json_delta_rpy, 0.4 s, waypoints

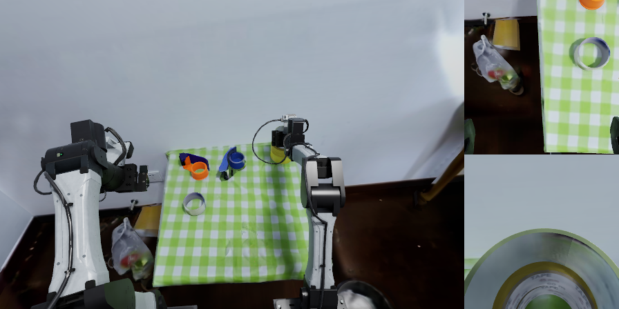R 646 -260 134, 89 -1 -46, -1 -100 0, 82. L 282 273 316, 45 1 -89, 1 -100 -1, 97. Camera -121 -11 829, 69 -1 -72, -6 -100 -4

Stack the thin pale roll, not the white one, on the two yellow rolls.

{"right": {"position": {"x": -0.3, "y": -1.2, "z": -3.3}, "rotation": {"roll": 0.0, "pitch": 0.8, "yaw": 0.2}, "grip": 0.80}, "left": {"grip": 1.00}}
